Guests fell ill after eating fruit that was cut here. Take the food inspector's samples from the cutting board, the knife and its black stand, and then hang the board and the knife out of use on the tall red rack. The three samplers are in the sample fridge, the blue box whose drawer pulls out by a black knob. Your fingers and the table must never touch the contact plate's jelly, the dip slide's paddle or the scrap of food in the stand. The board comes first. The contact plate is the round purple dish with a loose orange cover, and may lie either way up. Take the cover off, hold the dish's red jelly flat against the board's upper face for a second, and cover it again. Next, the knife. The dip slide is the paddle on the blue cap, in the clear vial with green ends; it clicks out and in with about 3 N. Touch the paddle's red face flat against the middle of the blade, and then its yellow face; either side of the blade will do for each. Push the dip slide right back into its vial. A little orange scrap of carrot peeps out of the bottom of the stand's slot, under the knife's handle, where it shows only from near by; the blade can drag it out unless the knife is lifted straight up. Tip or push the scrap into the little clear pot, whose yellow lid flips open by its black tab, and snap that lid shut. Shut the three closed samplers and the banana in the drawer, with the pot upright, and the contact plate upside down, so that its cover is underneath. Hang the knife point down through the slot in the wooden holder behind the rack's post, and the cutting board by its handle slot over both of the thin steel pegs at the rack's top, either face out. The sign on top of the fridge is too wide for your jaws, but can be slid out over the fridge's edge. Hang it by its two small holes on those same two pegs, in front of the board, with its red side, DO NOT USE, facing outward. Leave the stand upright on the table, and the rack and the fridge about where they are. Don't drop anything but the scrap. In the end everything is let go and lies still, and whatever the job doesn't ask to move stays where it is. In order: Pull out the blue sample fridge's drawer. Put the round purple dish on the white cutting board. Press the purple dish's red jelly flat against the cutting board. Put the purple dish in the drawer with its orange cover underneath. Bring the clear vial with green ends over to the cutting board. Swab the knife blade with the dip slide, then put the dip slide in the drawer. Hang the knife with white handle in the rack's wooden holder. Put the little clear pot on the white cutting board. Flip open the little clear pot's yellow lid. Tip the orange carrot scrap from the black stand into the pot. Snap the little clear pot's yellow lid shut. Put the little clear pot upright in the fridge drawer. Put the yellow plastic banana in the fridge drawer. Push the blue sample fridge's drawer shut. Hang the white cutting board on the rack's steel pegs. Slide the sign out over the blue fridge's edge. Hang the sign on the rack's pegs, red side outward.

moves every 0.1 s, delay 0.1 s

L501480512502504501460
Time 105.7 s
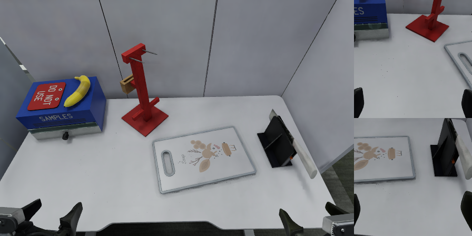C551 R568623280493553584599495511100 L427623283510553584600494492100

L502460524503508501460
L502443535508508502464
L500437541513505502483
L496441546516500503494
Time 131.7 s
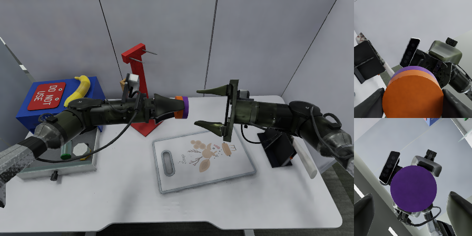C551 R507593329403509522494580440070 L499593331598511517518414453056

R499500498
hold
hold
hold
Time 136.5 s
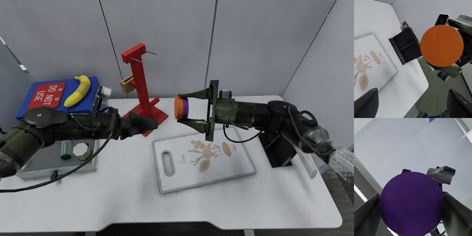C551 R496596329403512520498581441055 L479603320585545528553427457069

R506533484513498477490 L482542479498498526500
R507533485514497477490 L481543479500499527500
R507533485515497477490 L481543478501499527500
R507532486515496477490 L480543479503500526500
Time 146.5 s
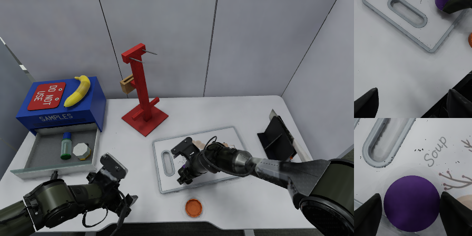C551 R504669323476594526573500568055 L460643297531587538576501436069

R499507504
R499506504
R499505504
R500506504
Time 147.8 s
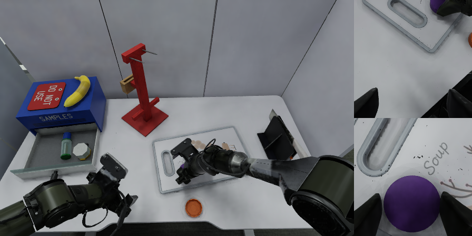C551 R503671325474592529574500567056 L460643297531587538576501436069

R504506498
R504506498
R504506498
R504506498
R504506498
R504506498
R504506498
R504506498
R504506498
R504506498
R504506498
R504506498
R504506498
R504506498
R504506498
R504506498
R504506498
R504484496
R505463493498499498500
R508461479498496498500
R506462469499494500500
R504469466501493502500
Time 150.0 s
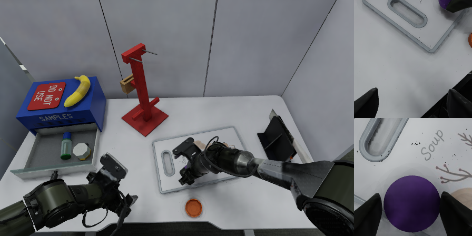C551 R506666321478594525574499568056 L460643297531587538576501436069

R504479460501492501500
R505485458501491501500
R505487460501491502500
R503488472501493502500
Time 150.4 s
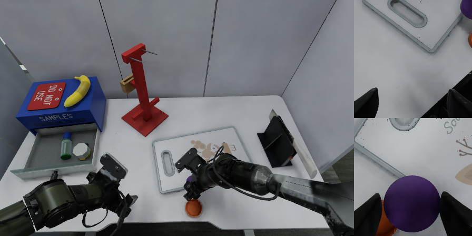C551 R509663306477595522566499575056 L460643297531587538576501436069

R501488478502494503500
R499488481503494504500
R499488481503494504500
R497487485503495504500
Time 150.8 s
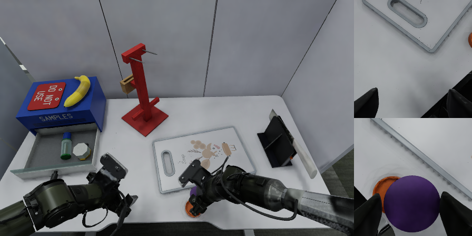C551 R511663299476595520563499578056 L460643297531587538576501436069

R496487488503496504500
R495487491502496504500
R496488492502497504500
R496488493502497504500
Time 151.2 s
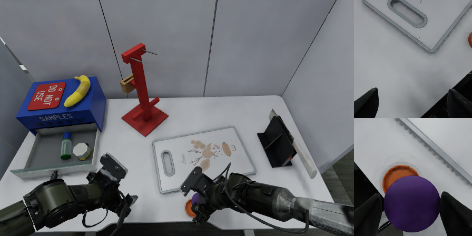C551 R512662295475595519559499581056 L460643297531587538576501436069

R496489492502497504500
R496489493503497504500
R495488495503497504500
R494488499502498504500
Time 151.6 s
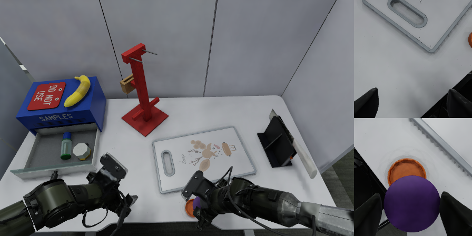C551 R513662291474595519557499582056 L460643297531587538576501436069

R493488501502499504500
R493488502502500504500
R493488502502499504500
R493488502502500504500
R494490502502500504500
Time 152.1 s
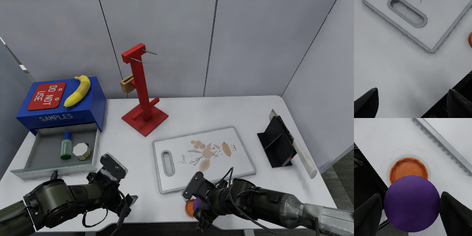C551 R513662291473594519556499583056 L460643297531587538576501436069

R495493501501500503500
R497496501
R498498500
hold
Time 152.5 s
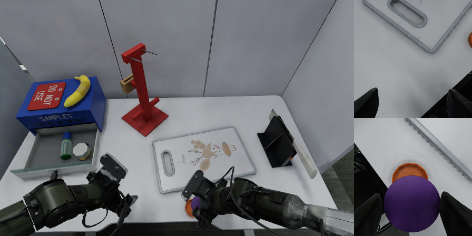C551 R512660292471594520556500583056 L460643297531587538576501436069

hold
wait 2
R497509502497500495500
R495516503494500490500
R495518503493500489500
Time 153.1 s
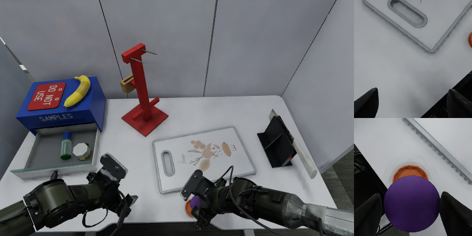C551 R510660293472594519556500583056 L460643297531587538576501436069

R499519501493500488500
R501518500493500489500
R502517499494500490500
R502515499494500491500
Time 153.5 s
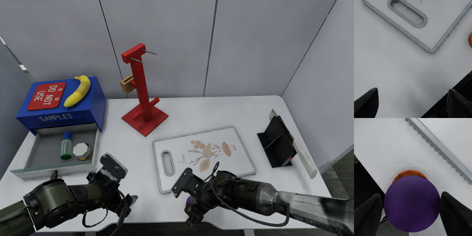C551 R508665294481597513556499583056 L460643297531587538576501436069

R503513499495500492500
R503512499496500494500
R504512498497500496500
R504512498498500496500
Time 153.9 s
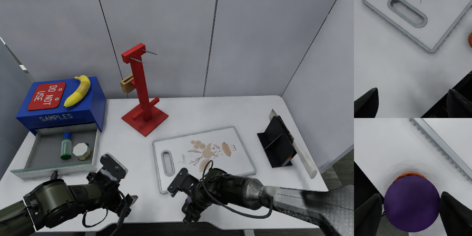C551 R507668294485598511556499583056 L460643297531587538576501436069

R503510498498500497500
R503508499
R503506499
R503505499
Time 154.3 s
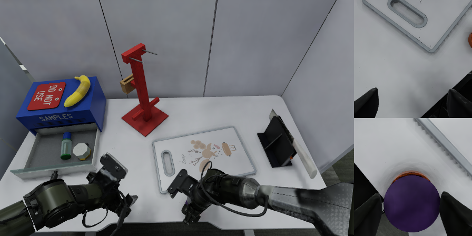C551 R507669294486599510556500583056 L460643297531587538576501436069

R503504499
R503505499
R503504499
R502503499
R502501499
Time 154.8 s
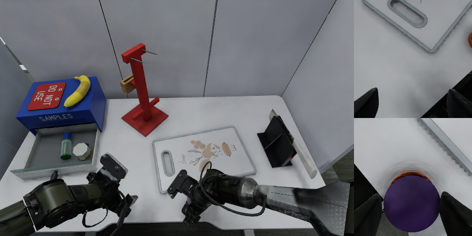C551 R508670294487599509555500583056 L460643297531587538576501436069

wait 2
R500502500
R499503501
R498503502
R496503503
R494502504
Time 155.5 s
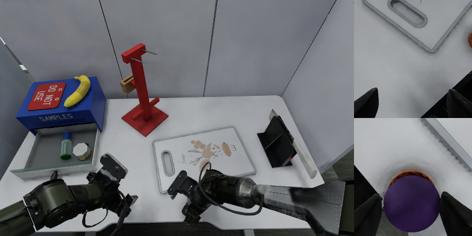C551 R508671294489599508555500583056 L460643297531587538576501436069

R493501504
R493500505
R494500504
R494499504
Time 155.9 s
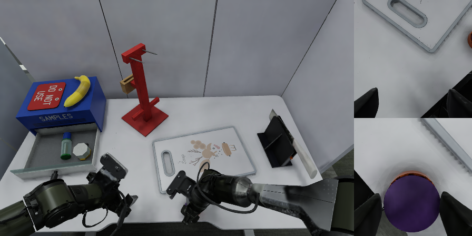C551 R507672294489599508555500583056 L460643297531587538576501436069

R494499504
R494498504
R495498503
R496498503501500501514
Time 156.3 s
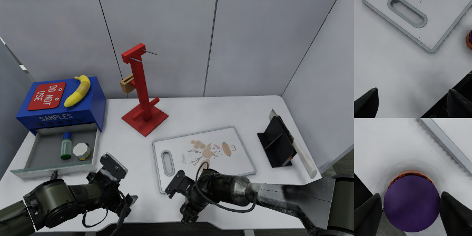C551 R506673295489599508555500583056 L460643297531587538576501436069

R496498503501500501514
R497499503501501501509
R498499502
hold
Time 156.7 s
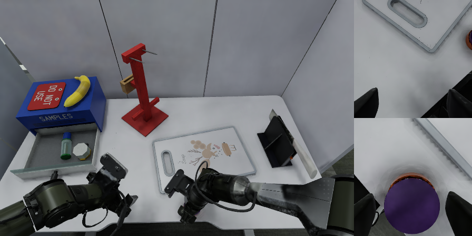C551 R506672295488599508555500583068 L460643297531587538576501436069

hold
hold
hold
hold
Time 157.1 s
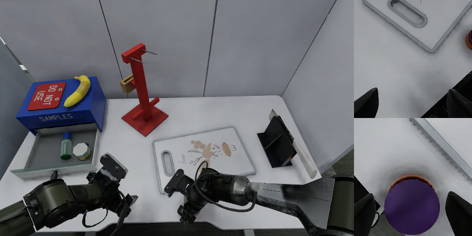C551 R505672295488599508556500583068 L460643297531587538576501436069

hold
R502501499
R504502498499499501500
R504502498
R504502497
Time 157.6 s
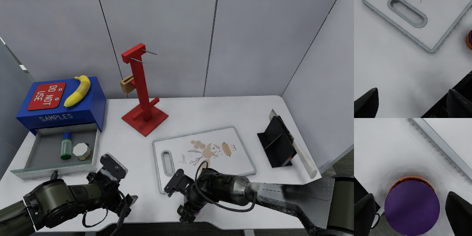C551 R505672295487599509556500583068 L460643297531587538576501436069

R503501498499500500494
R503500498499500500494
R503500498499500500488
R503500498499500500488
